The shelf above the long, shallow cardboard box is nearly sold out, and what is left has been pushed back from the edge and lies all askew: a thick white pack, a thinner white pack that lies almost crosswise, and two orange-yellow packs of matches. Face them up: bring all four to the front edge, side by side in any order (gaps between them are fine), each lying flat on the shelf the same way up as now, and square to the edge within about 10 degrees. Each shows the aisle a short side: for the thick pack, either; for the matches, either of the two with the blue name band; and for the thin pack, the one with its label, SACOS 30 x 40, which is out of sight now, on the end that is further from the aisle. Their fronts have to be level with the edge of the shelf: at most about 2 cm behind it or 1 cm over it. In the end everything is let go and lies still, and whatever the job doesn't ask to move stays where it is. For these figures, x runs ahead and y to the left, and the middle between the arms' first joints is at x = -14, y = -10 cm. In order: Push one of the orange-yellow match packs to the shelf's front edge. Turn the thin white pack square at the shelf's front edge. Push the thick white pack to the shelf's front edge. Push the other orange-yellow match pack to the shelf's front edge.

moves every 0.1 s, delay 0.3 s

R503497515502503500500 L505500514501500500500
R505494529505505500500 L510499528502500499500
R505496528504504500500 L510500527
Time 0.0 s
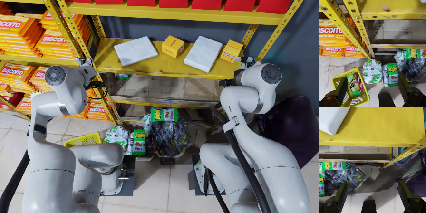C562 R597689382504587550600497497091e577647232 L415691383499587550600503497091e430648234

R505496527504504500491 L509499526502500499482
R505492529506506500491 L510497527504500500482
R506493537506507500493 L514500535504500500484
R504498525503504499500 L509501525501500499495
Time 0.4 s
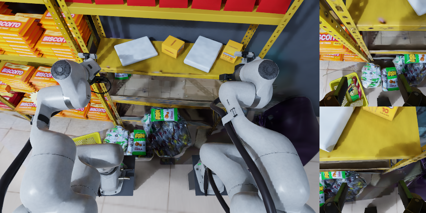C562 R599687391506584554600498491090e577641239 L418691392499586552600502497090e428641241

R505495523504504499490 L508498523502500499482
R506493527506506499490 L510497526503500499482
R508494537507507499493 L515500536504500499484
R505498526504505499500 L509501526502500500495
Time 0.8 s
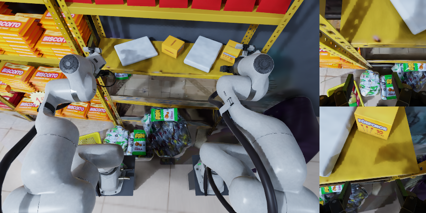C562 R601685403511580559599499484081e575633249 L422691403500584555600502497072e427634250

R506495523504505499491 L508498523502500500482
R507493526506506499491 L510498525503499499482
R509494538507507498493 L513500537504499499484
R506499526504505499500 L509501526502500500495
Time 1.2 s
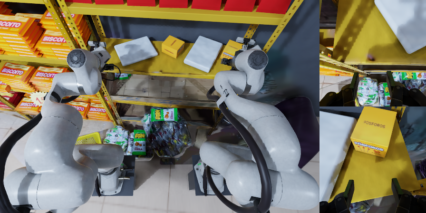C562 R604683414517575564597499476071e573628259 L427691414501581558600501497054e427628260

R506496523504505499491 L508498523502500500482
R508493526505506498491 L510497526503500499482
R511495537506508497494 L514500537504500499484
R508499526504505499500 L509502526502500500495
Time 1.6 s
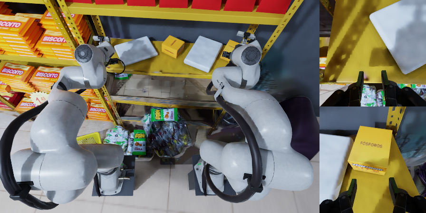C562 R607681425523570568595500468062e570624270 L431690425501579561600501497035e428624271

R509497522503505499491 L508498522502500500482
R511495525504506498491 L508497525503499500482
R514496537505507497493 L513500537503499500484
R509500526503504499500 L509502527502500500495
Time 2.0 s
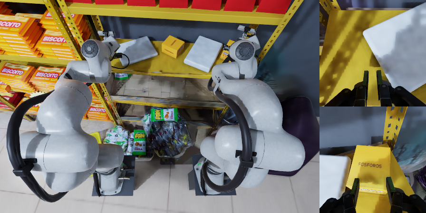C562 R611679436530565570592500460053e568622282 L436690436502576565600500497017e429622282

R510499521502505499500 L508498523502500500500
R510499523502506499500 L509497524502500501500
R516502533502508498500 L515500536503500501500
R511502524501504499500 L509501527
